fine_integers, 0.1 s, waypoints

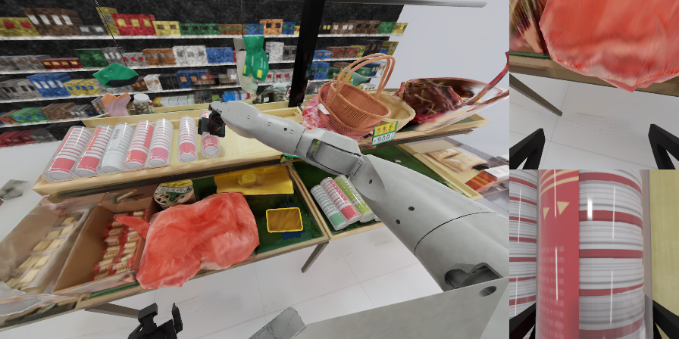R 883 -96 478, 67 15 -73, -18 -92 -35, 75. L 376 294 130, 78 6 -62, -2 -99 -12, 89. Base. Head -28 42. Camera 177 27 858, 65 -35 -67, -47 -88 0
88286,-9565,47821,-26576,4243,-9840,7509,37620,29386,13030,-27367,1103,-13167,8938,0,0,0,-4895,7371

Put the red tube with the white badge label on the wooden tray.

88286,-9480,46857,-26717,4289,-9739,6530,37619,29386,13028,-27322,1090,-13127,8938,-3,-2,4,-4881,7374
